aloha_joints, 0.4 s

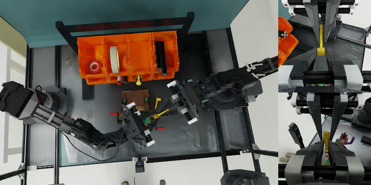R joints 15 -30 29 17 25 -17, -125 -100 378, -35 85 -40, 93 38 0, 4. L joints -30 13 -14 62 57 -73, -137 -72 367, 36 -85 -38, -92 -39 0, 13. Camera -198 -10 1043, 22 -1 -98, -8 -100 0
[-0.525, 0.227, -0.243, 1.089, 0.992, -1.281, 0.23, 0.256, -0.528, 0.502, 0.288, 0.445, -0.301, 0.07]

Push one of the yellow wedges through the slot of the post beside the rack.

[-0.525, 0.227, -0.241, 1.094, 0.990, -1.283, 0.00, 0.256, -0.528, 0.505, 0.291, 0.441, -0.303, 0.28]
